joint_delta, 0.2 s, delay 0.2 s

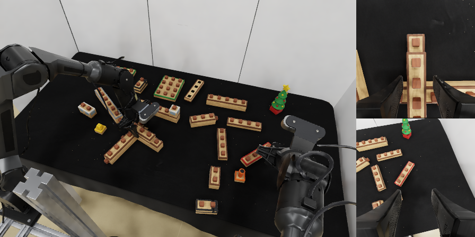R joints -7 48 -32 -1 36 1, 234 -345 224, 66 -10 -75, -16 -99 -1, 47. L joints -28 114 -70 -17 48 92, 305 92 58, -8 -23 -97, -96 29 1, 48. Camera -133 -193 736, 60 20 -77, 32 -95 0

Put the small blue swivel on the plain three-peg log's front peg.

R500500500500500500501 L552486388548626513500
